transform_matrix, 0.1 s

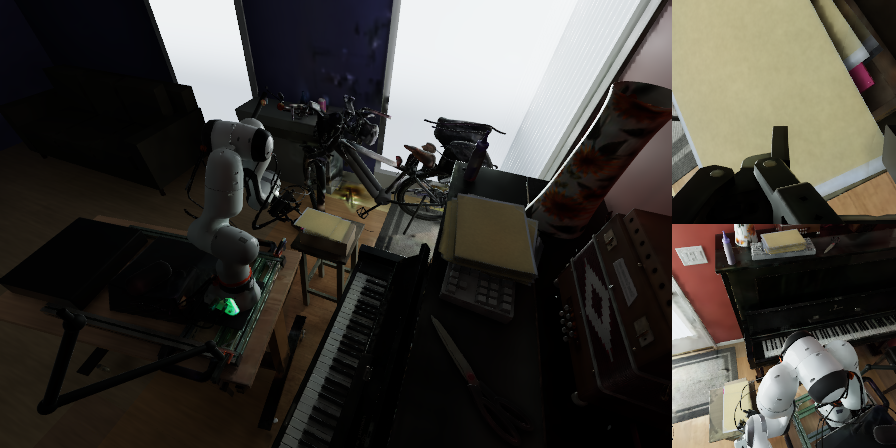R 486 -56 53, 20 -56 -80, -64 55 -54, 53. Camera -556 -518 1102, 69 17 -70, 23 -97 0
matrix: -0.745 -0.637 0.198 0.486 -0.618 0.547 -0.565 -0.056 0.251 -0.543 -0.801 0.053; gripper: 0.053

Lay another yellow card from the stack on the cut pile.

matrix: -0.829 -0.454 0.326 0.497 -0.554 0.590 -0.587 -0.029 0.075 -0.667 -0.741 0.040
